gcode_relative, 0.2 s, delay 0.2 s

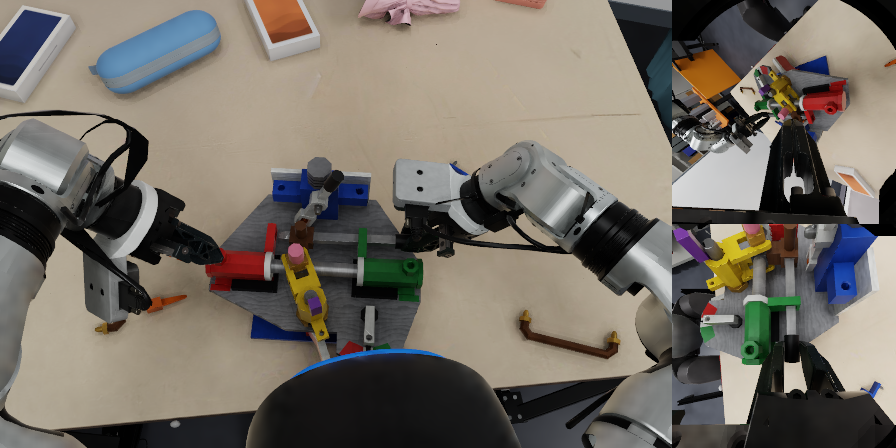R 313 -95 110, 7 58 -81, 98 -18 -3, 17. L 276 117 197, -8 -57 -82, 52 68 -52, 0. Camera 37 23 696, 46 -5 -89, -11 -99 0

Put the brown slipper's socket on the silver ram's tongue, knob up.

T1 G91 G1 X0.0 Y0.0 Z0.0 A0.0 B0.0 C0.0 S0.0
T2 G91 G1 X1.2 Y-0.2 Z-6.6 A0.3 B4.1 C6.9 S0.0
